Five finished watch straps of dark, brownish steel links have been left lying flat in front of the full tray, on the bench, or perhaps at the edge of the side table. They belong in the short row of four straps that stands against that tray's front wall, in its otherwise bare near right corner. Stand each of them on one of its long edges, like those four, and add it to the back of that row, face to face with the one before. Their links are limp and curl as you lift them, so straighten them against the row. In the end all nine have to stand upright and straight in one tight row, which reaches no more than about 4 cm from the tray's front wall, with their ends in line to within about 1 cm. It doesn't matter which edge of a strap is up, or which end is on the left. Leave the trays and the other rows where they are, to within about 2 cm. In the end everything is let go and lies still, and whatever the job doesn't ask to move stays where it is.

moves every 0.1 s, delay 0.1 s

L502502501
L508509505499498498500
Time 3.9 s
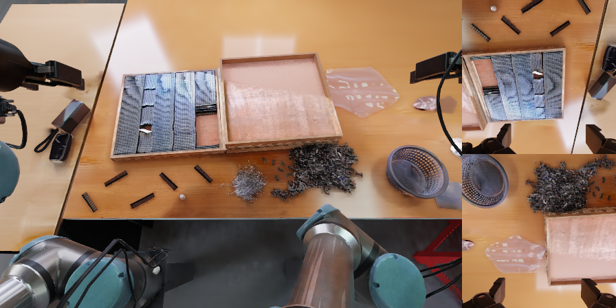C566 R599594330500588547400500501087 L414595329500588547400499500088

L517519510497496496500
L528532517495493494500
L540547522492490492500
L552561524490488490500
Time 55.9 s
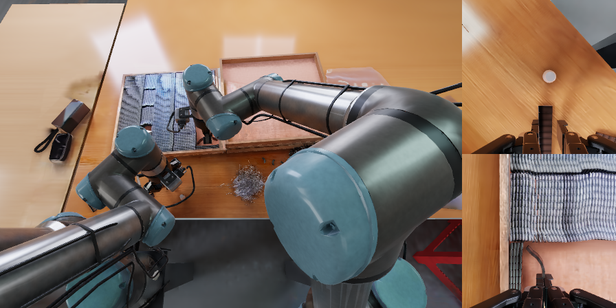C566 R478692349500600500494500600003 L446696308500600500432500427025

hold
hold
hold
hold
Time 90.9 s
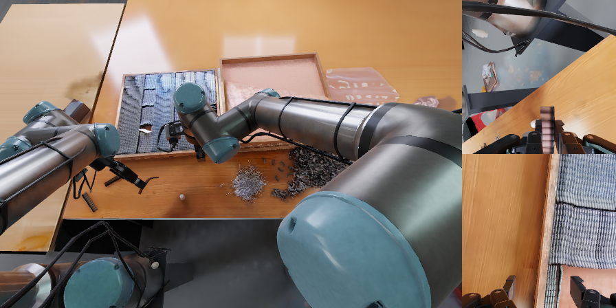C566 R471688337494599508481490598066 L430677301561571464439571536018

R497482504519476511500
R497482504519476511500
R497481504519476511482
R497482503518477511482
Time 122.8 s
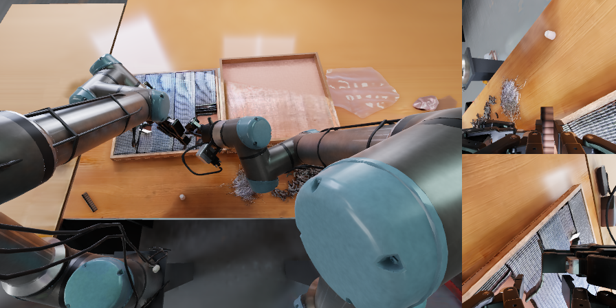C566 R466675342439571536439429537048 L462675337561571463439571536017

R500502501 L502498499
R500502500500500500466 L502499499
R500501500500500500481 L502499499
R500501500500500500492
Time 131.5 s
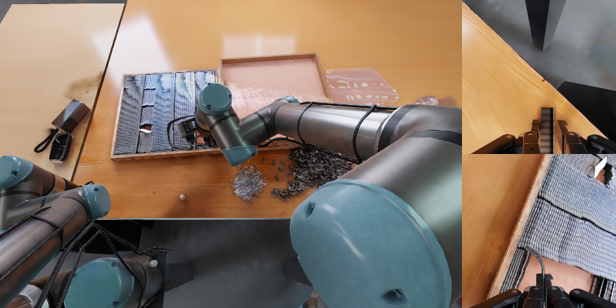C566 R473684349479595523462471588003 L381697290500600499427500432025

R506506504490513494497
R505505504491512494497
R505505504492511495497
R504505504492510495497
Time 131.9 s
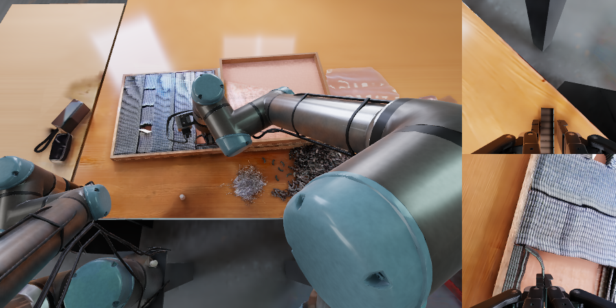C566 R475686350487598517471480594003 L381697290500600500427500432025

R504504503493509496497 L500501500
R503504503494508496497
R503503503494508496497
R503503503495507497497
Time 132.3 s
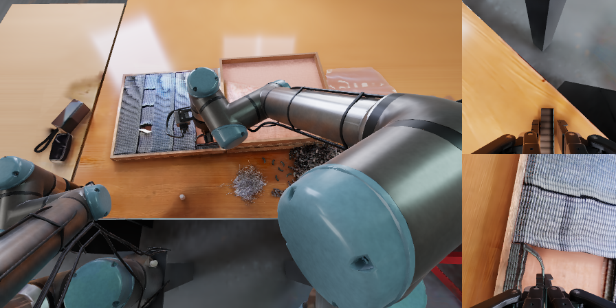C566 R476687351491599511478487597003 L381698290500600500427500432025

R503502503496506497497
R503502503496506497497
R503502503496505497497
R502502503496505498497
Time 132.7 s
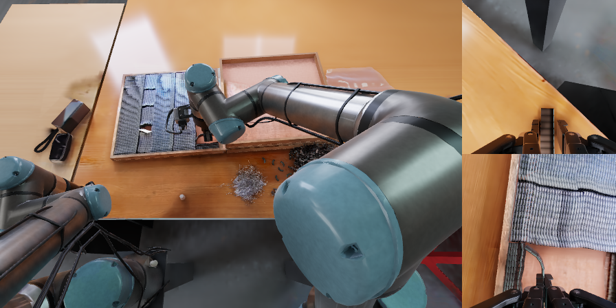C566 R477688351495600508483491598003 L381698290500600500427500432025

R502502502496505498497
R502502502496505498497
R502502502496506498497
R502502502496506497497
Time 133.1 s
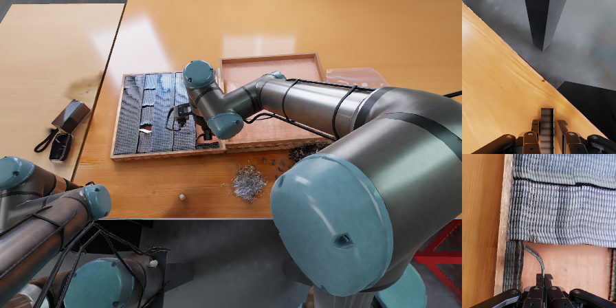C566 R477688352497600505487495599003 L381698290500600500427500432025

R502503502496506497497
R503503503496505497497
R502502502497504498497
R502501502498503499497
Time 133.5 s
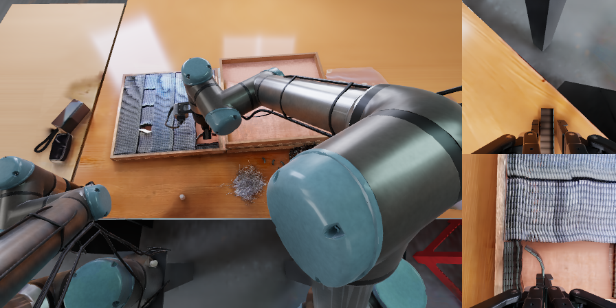C566 R478689352499600501491499600003 L381698290500600500427500432025

hold
hold
hold
hold
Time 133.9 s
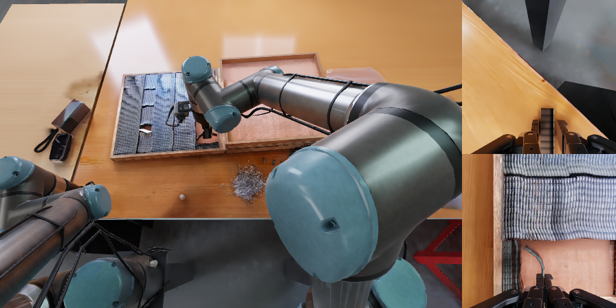C566 R478689352500600500493500600003 L381698290500600500427500432025

hold
R500503499 L500499500
R501507497 L500498500
R501510497 L500499501
R501514496
R501515497
R500516497
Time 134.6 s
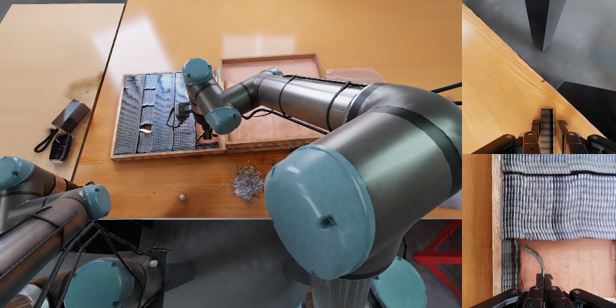C566 R478691352500600500494500600003 L381697290500600499427500432025

R500513497
R500511498
R500507498500499500514
R500504498500499500509
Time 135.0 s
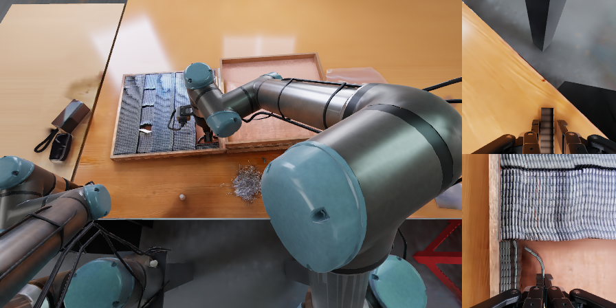C566 R479694352500600500494500600003 L381697290500600499427500432025

R500498498500499500509
R500494499500500500509
R500488498 L500500500501500500475
R500482498 L500500499500500500475
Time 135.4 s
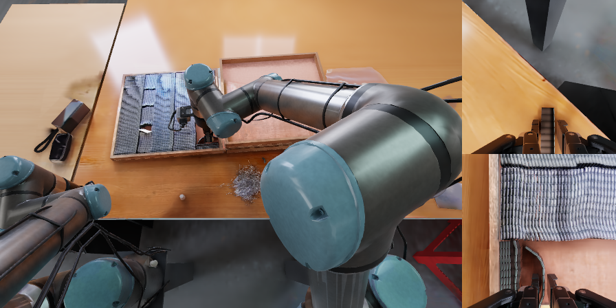C566 R479694352500600500494500600013 L381697290500600500427500432025

R499482499 L500500499500500500475
R500487493500500500540
R501493488500499500540 L500500499500500500484
R502497485500499500540 L500500499500500500484
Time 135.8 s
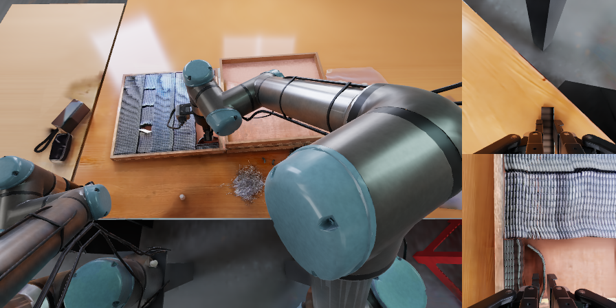C566 R479691351500600500494500600012 L381697291500600500427500432016

R503501480500499500540 L500500499500500500484
R503502479501499500540
R503503480501500500531
R503505485501500500520 L500494500
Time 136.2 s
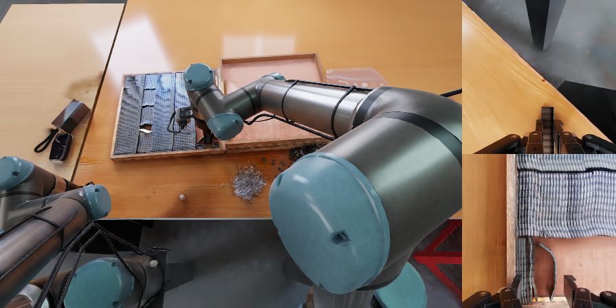C566 R480691347500600500494500600052 L381697290500600500427500432016

R502507491500500500520 L500488500
R502507495500500500507 L500486501
R501507497 L500481502
R500508498 L500479502
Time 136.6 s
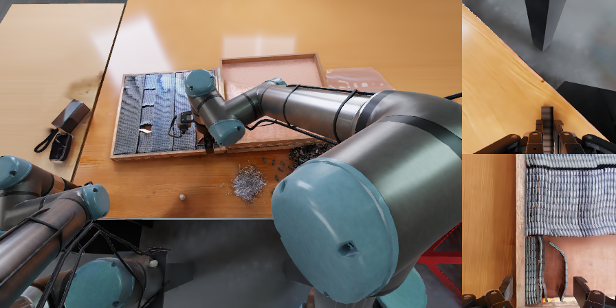C566 R480692345500600500494500600073 L381695290500600500427500432016

R500509499 L500477501
R500509499 L500476501
R500509499 L500475501
R500509499 L500474501
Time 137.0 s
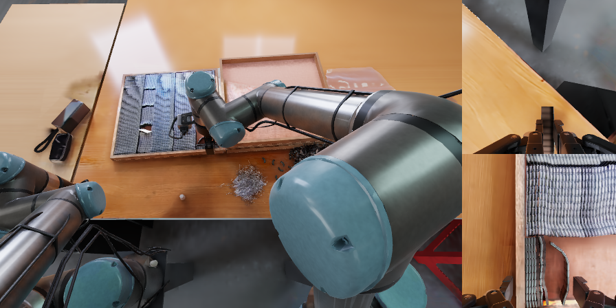C566 R480694345500600500494500600072 L381690290500600500427500432016

R500509499 L500474502
R500507499 L500479502
R500506497 L503484503501507496490
R501505495 L507489505501513492490
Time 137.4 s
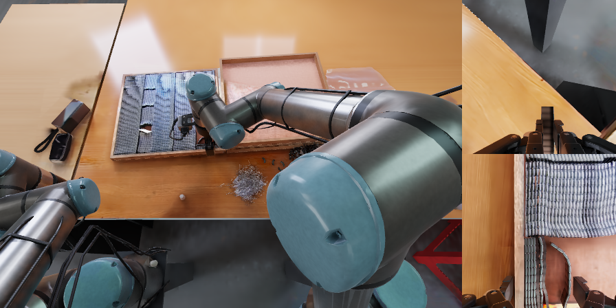C566 R480696345500600500494500600072 L381685290500600500427500432016

R501504491 L510492507502519487490
R501503487 L512494508502523485490
R501502485 L513495508502525483490
R501500483 L514495509502525482490
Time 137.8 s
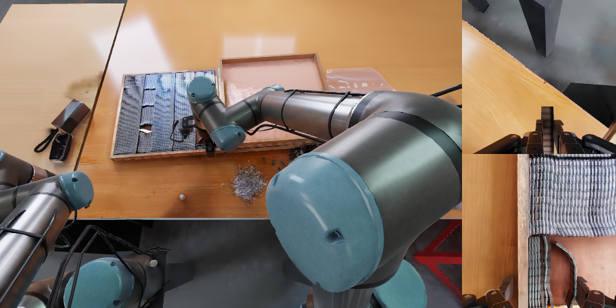C566 R481697343500600500494500600072 L383683291509600500418508443016

R502499483 L514495509502526482490
R502499482 L514495509502526482490
R502499485 L514495509502526482490
R501499487 L514495508502526482490
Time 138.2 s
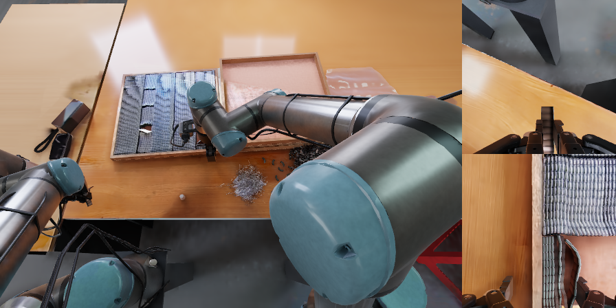C566 R481697339500600500494500600072 L387682293524597498410521462016

R497499494 L514495508502526482490
R493499499 L514495508502526482490
R488499503 L514495508502526482490
R483499505 L514495508502526481490
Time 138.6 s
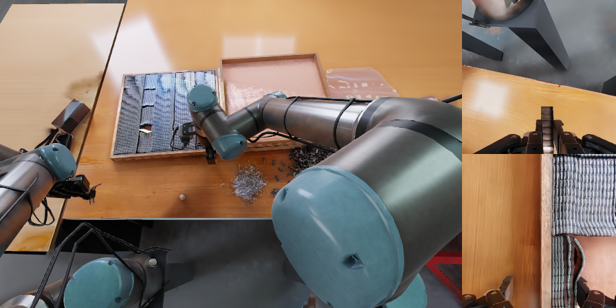C566 R481697337500600500494500600072 L390681294537593492408535482016

R479500504 L513495508502525482490
R477500502 L512495507502524483490
R478500501 L510496507502520486490
R481500498 L510496506502520486490
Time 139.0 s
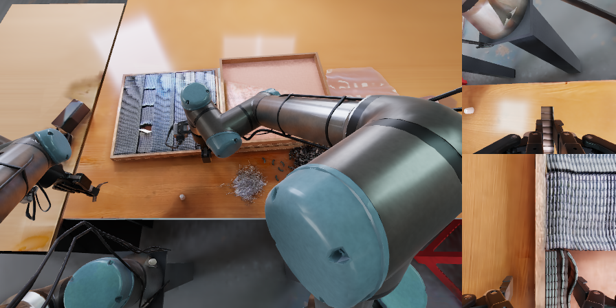C566 R476697339500600500494500600072 L393679296548586484413549502016

R484500496 L511496507502521485490
R489500493 L512496507502523484490
R493500491 L513495508502525483490
R496500492 L513495508502526482490
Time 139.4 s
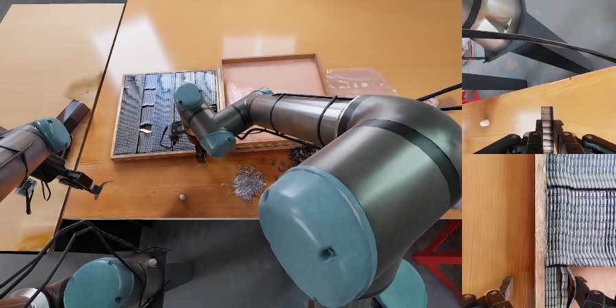C566 R473697338500600500494500600072 L396678297555580477421559517016

R498500492 L513495508502526482490
R499500493 L510496506502520486490
R499499495 L507497505501514490490
R499498498 L504499503501508494490
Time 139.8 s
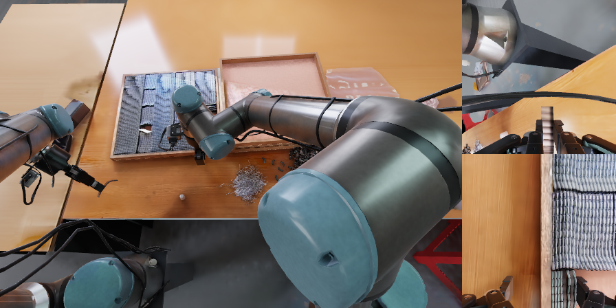C566 R472697337500600500494500600072 L399677299560573466435569533016

R499497502 L502499502500504497490
R499491503 L501500502
R499485503
R499480503
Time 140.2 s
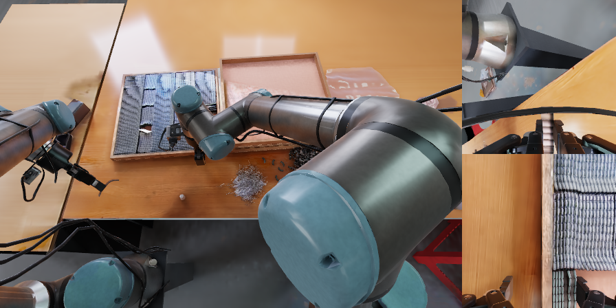C566 R472697336500600500494500600072 L399677299561571463439571536016

R500478502
R499478502505494503500
R499479503509488506500
R498480503514482508500
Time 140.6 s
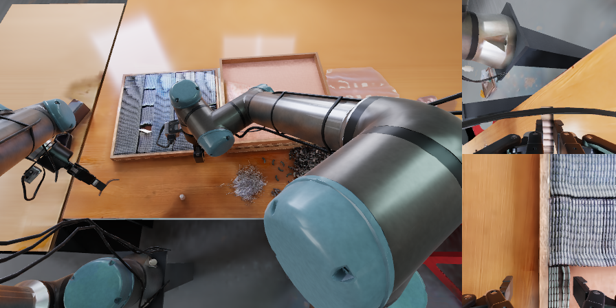C566 R472692337499600501493499600072 L399677299561570463440571536016

R498481503516479510500
R497481503518477510500
R497481503518476511500
R497481503519476511500
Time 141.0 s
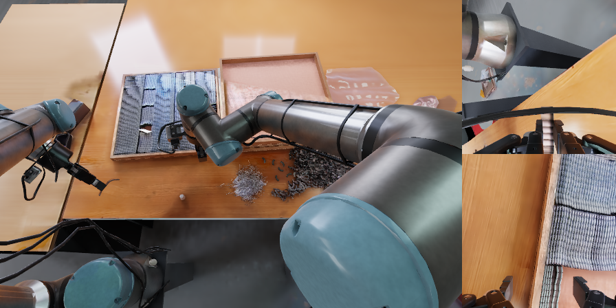C566 R471688338491599512477486596072 L399677300561570463440571536016

R497481503519476511500
R498481503519476511476
R498482503519476511476
R498485502515482508476
